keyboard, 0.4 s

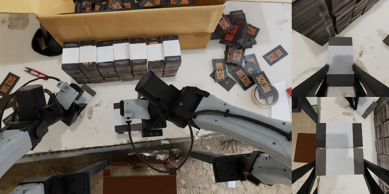R -15 629 83, -49 87 -5, -10 0 100, 97. L -240 688 140, 36 80 49, 81 0 -59, 46. Camera 707, 0 97 22, 100 0 0

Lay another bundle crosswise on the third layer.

R> r9 L> d4 r16 s2 x13
